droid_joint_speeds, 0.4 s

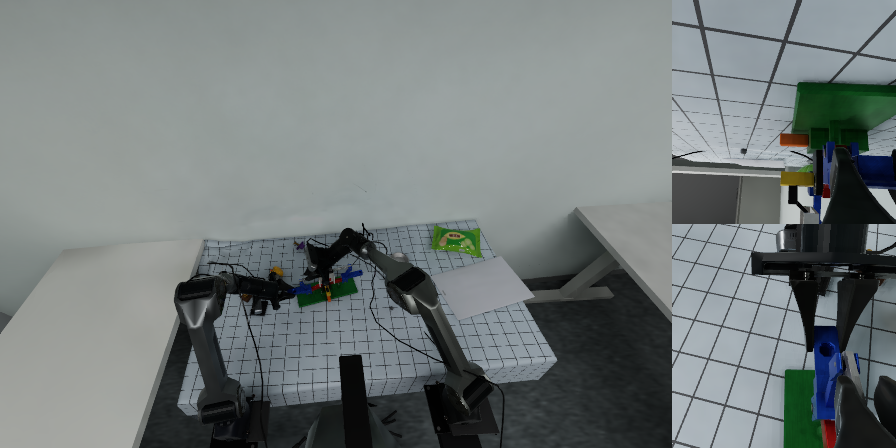R joints 32 141 -117 51 63 -94, 386 107 152, -15 70 -69, 98 21 0, 15. L joints 8 125 -61 -70 55 -38, 368 182 64, 16 -74 -65, 98 21 0, 24. Camera -113 7 984, 66 -1 -75, -5 -100 -3

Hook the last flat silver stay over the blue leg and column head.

[0.00, 0.00, 0.00, 0.00, 0.00, 0.00, 0.85, 0.01, 0.00, 0.00, -0.01, 0.01, 0.01, 0.64]
